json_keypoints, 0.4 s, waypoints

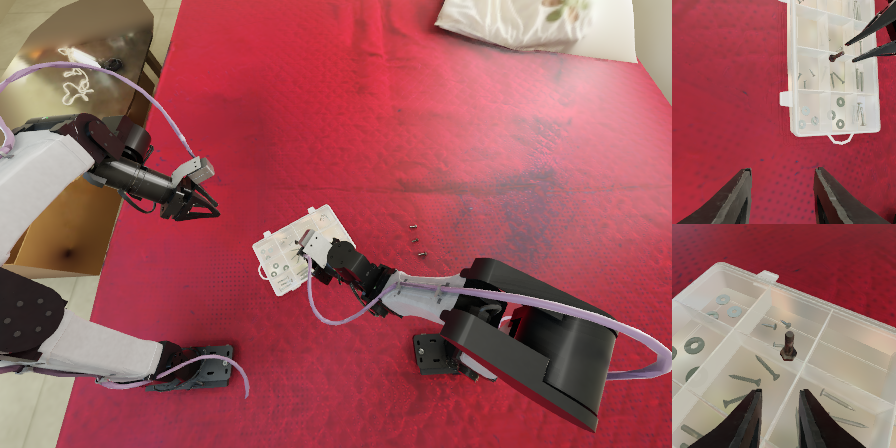R 247 33 44, 48 71 -52, 83 -56 0, 19. L 331 237 153, -10 -60 -79, -81 -42 42, 33. Camera 108 -32 633, 34 -2 -94, -5 -100 0
{"right": {"points": [189.4, -51.8, 106.8, 230.2, 44.3, 44.4, 262.9, 22.3, 44.3]}, "left": {"points": [342.3, 309.5, 247.9, 309.3, 226.1, 163.9, 352.2, 248.4, 141.8]}}

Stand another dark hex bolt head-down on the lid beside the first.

{"right": {"points": [170.9, -143.2, 143.4, 165.8, -78.8, 39.4, 211.7, -93.8, 39.1]}, "left": {"points": [342.3, 309.6, 247.9, 309.7, 226.4, 163.7, 351.7, 248.2, 142.0]}}
